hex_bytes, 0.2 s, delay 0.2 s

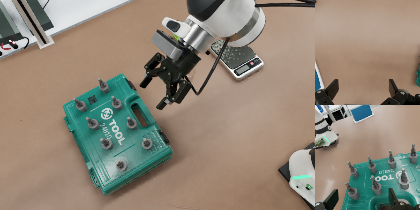R -14 570 294, -61 58 -53, -50 24 83, 90. L -647 289 59, 6 100 2, 79 -6 61, 90. Camera 810, 1 90 43, 100 -1 0

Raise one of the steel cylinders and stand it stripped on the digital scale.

70D7478B07BC82575200C800800800800800800000
